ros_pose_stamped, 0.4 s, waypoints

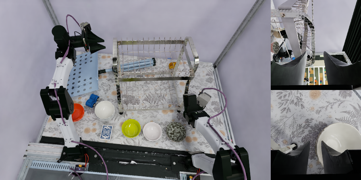R 292 -330 91, 59 -50 -63, -62 -78 4, 28. L 454 203 417, 25 -97 3, 0 3 100, 38. Camera -123 6 954, 52 2 -85, 8 -100 2
right_pose: {position: {x: 0.2918, y: -0.3302, z: 0.0910}, orientation: {x: 0.855, y: -0.287, z: 0.401, w: 0.159}}
right_gripper: {position: 0.0284}
left_pose: {position: {x: 0.4541, y: 0.2030, z: 0.4172}, orientation: {x: 0.690, y: 0.092, z: 0.086, w: 0.713}}
left_gripper: {position: 0.0376}

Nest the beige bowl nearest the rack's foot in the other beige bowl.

right_pose: {position: {x: 0.2758, y: -0.3287, z: 0.1468}, orientation: {x: 0.863, y: -0.284, z: 0.380, w: 0.173}}
left_pose: {position: {x: 0.4541, y: 0.2031, z: 0.4173}, orientation: {x: 0.690, y: 0.092, z: 0.086, w: 0.713}}
left_gripper: {position: 0.0377}
